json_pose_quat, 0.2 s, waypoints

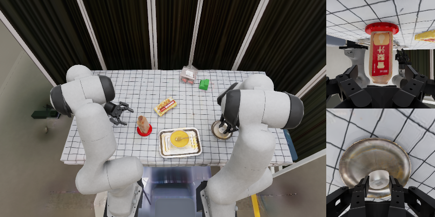R 377 -313 38, -17 26 -95, -88 -48 2, 35. L 386 269 106, -29 -92 -26, 95 -30 0, 85. Camera -158 36 1120, 52 3 -85, 6 -100 0
{"right": {"position": [0.377, -0.313, 0.038], "rotation": [0.070, -0.847, 0.507, 0.141], "gripper": 0.035}, "left": {"position": [0.386, 0.269, 0.106], "rotation": [0.359, 0.642, 0.469, -0.489], "gripper": 0.085}}

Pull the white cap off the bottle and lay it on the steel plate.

{"right": {"position": [0.379, -0.312, 0.035], "rotation": [0.079, -0.849, 0.505, 0.134], "gripper": 0.060}, "left": {"position": [0.386, 0.268, 0.106], "rotation": [0.359, 0.643, 0.470, -0.487]}}
